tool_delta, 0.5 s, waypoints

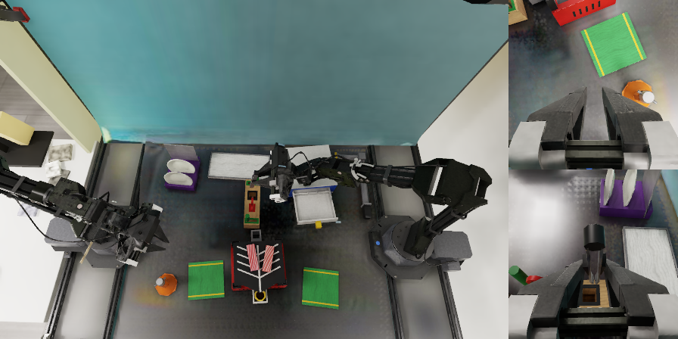R 12 860 389, -86 51 5, 3 -4 100, 17. L -237 821 182, 55 82 -17, -30 0 -96, 14. Camera 1034, 1 90 44, 100 -1 0

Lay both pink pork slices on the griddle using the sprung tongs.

R459498522502498504485 L500500500500500500501
